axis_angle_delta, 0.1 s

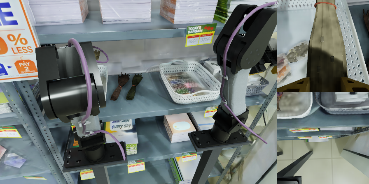R 106 -405 227, 47 -1 -88, -3 -100 -1, 93. L 315 253 134, 81 -8 -59, -11 -99 -2, 24. Camera -348 139 521, 80 -13 -59, -16 -99 0

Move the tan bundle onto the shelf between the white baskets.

right position: 0.0 0.0 0.0; rotation: 0.93 -0.38 0.01 0.1
left position: -3.1 -3.9 -0.6; rotation: -0.98 0.05 -0.18 5.5; gripper: 1.4
